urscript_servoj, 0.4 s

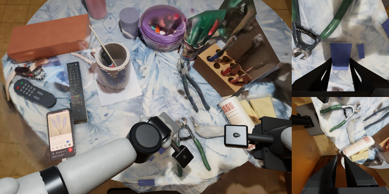R joints -58 66 -75 -125 7 57 -49, 346 -214 174, 0 0 -100, 98 -18 0, 19. L joints -42 22 -75 -85 -39 12 -66, 399 4 25, -1 0 -100, -67 75 1, 48. Camera 308 68 638, 34 -6 -94, -3 -100 5
servoj([-1.0083, 1.1520, -1.3155, -2.1836, 0.1157, 0.9889, -0.8545]) # right
rq_move(201) # right
servoj([-0.7367, 0.3813, -1.3148, -1.4802, -0.6842, 0.2091, -1.1589]) # left
rq_move(119) # left

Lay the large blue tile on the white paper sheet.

rq_move(198) # right
servoj([-0.7904, 0.5066, -1.2652, -1.5044, -0.6318, 0.1007, -1.1499]) # left
rq_move(140) # left
